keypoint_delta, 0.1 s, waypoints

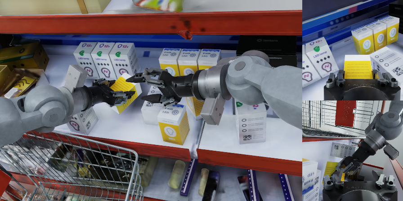R -144 527 612, -89 25 39, -30 -95 -8, 73. L -198 624 737, 49 53 69, 72 21 -67, 54. Camera 705, -14 68 72, 98 20 0

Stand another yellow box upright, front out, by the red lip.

R500501500500499501500499499 L499491493503492502527471502
